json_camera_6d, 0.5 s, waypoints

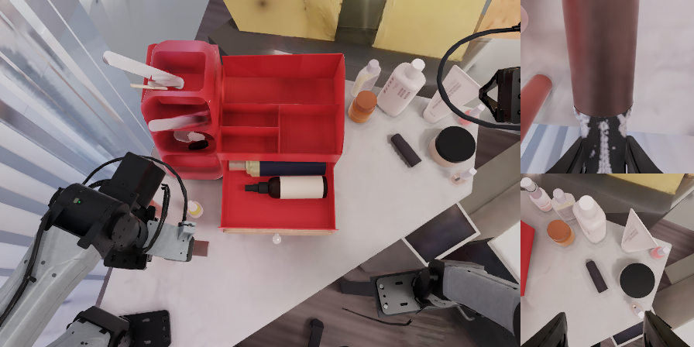R 345 -117 532, -5 -23 97, 99 -12 2, 49. L -211 125 679, -5 31 95, -9 95 -31, 26. Camera 798, 0 -28 -96
{"right": {"position": [0.345, -0.117, 0.532], "rotation": [-0.115, -0.965, -0.234, 0.992, -0.123, 0.020], "gripper": 0.049}, "left": {"position": [-0.211, 0.125, 0.679], "rotation": [0.995, 0.098, 0.022, -0.086, 0.946, -0.312], "gripper": 0.026}}

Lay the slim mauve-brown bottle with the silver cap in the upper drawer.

{"right": {"position": [0.345, -0.117, 0.532], "rotation": [-0.116, -0.965, -0.234, 0.992, -0.124, 0.019], "gripper": 0.048}, "left": {"position": [-0.189, 0.027, 0.592], "rotation": [0.962, 0.095, 0.258, -0.071, 0.992, -0.102], "gripper": 0.015}}
